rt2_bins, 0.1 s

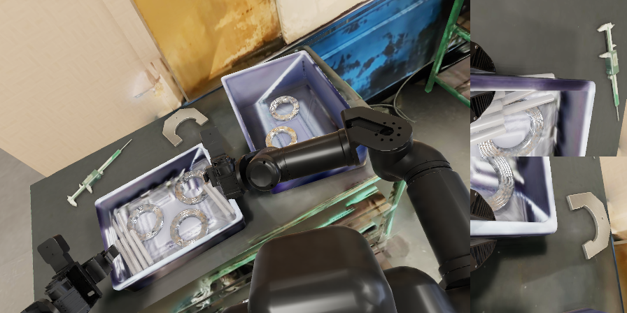R 532 185 66, 63 32 -71, 26 -95 -19, 21. L 341 515 89, 65 8 -75, 28 -95 14, 19. Camera -3 -1 875, 56 12 -82, -16 -95 -25

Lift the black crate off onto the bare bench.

0 128 128 128 128 128 128 255 129 128 128 128 128 128 255
